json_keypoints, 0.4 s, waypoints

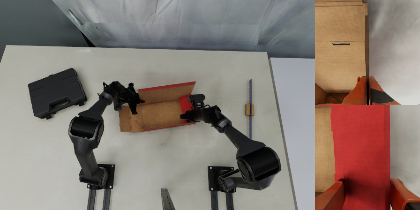R 297 -150 63, 20 18 -96, 13 -98 -15, 52. L 370 110 65, 10 -58 -81, 99 17 -1, 2. Camera 60 22 971, 31 0 -95, 2 -100 0
{"right": {"points": [272.9, -171.7, 178.5, 292.1, -115.2, 68.4, 301.6, -185.2, 57.3]}, "left": {"points": [358.8, 179.3, 162.1, 381.3, 111.6, 64.9, 359.2, 107.7, 65.1]}}

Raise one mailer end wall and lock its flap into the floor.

{"right": {"points": [269.7, -167.7, 162.1, 289.7, -135.7, 45.1, 297.0, -188.9, 44.1]}, "left": {"points": [358.3, 173.3, 161.0, 380.2, 105.2, 64.2, 360.8, 100.4, 65.3]}}
